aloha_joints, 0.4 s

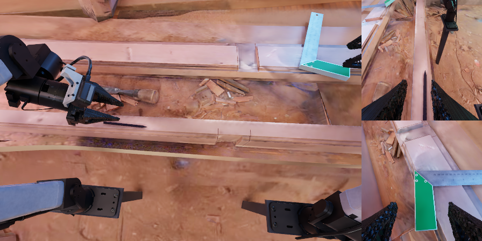R joints -25 122 119 -93 -40 -91, 396 -376 193, 21 61 -76, 90 -42 -9, 71. L joints 9 84 59 -81 60 111, 211 196 184, -2 -87 -49, -100 5 -4, 37. Camera 46 12 569, 36 7 -93, 8 -100 -4
[0.151, 1.463, 1.027, -1.414, 1.041, 1.935, 0.39, -0.443, 2.123, 2.081, -1.628, -0.694, -1.586, 0.75]

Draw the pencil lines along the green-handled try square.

[0.152, 1.468, 1.027, -1.454, 1.045, 1.938, 0.39, -0.451, 2.177, 2.087, -1.635, -0.776, -1.613, 0.76]
